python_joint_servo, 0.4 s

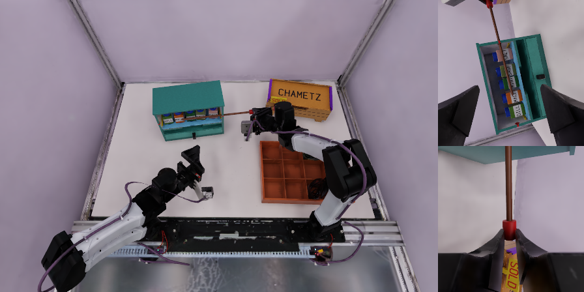R joints 20 100 55 20 -25 -84, 452 -90 148, 62 68 -39, 46 8 88, 17. L joints -44 37 10 12 -2 90, 237 133 164, 72 -65 -26, -20 17 -97, 89. Camera -159 29 954, 49 3 -87, 1 -100 -2
right.servo_j([0.354, 1.741, 0.952, 0.347, -0.430, -1.473])
right.gripper.move(0.017)
left.servo_j([-0.770, 0.647, 0.175, 0.214, -0.034, 1.565])
left.gripper.move(0.089)

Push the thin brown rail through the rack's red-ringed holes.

right.servo_j([0.448, 1.801, 0.999, 0.385, -0.350, -1.415])
right.gripper.move(0.000)
left.gripper.move(0.090)
